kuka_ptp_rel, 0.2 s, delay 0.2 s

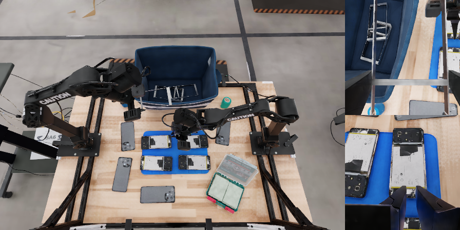R joints -3 105 68 -14 -4 -5, 18 9 107, -3 62 -78, 100 5 -1, 9. L joints 12 84 96 -72 -9 9, 98 137 309, 27 -45 -85, -96 -16 -22, 75. Camera -254 8 928, 42 1 -91, 0 -100 -1

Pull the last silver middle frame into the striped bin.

R: PTP_REL {A1 0.76, A2 12.93, A3 18.98, A4 -9.69, A5 0.61, A6 0.67}
R: GRIP(68.9)
L: PTP_REL {A1 5.60, A2 8.56, A3 5.55, A4 1.75, A5 2.99, A6 2.69}
L: GRIP(62.7)
